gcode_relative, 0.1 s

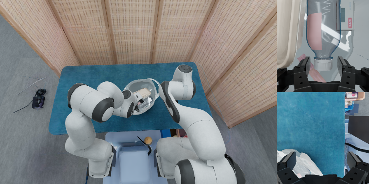R 322 -253 286, -5 0 -100, -100 0 5, 85. L 369 -5 37, 14 -20 -97, -83 -57 0, 46. Camera -134 -8 1198, 49 -1 -87, 0 -100 2

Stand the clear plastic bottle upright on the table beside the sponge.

T2 G91 G1 X0.1 Y-0.4 Z0.2 A0.0 B0.0 C0.0 S46.0
